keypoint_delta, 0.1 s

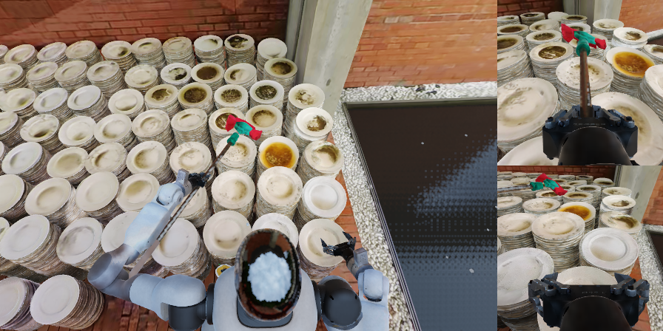R 364 1195 419, -22 57 79, 96 -3 29, 103. L -208 1193 731, 39 60 70, 88 -3 -47, 22. Camera 1802, 0 84 55, 100 0 0

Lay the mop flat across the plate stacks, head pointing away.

L538499500481501508521499488
